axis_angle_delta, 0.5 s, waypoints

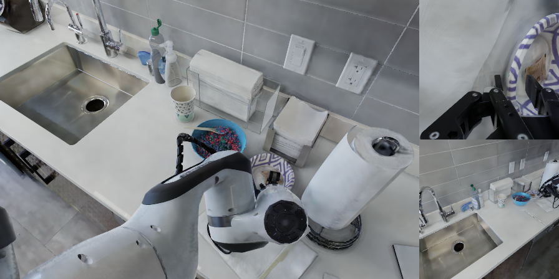R 676 -377 29, 53 22 -82, 76 30 57, 34. Camera 290 -451 724, 51 36 -78, 58 -81 0

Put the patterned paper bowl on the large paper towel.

position: -0.2 0.1 0.1; rotation: -0.39 0.38 0.84 0.4; gripper: 3.4
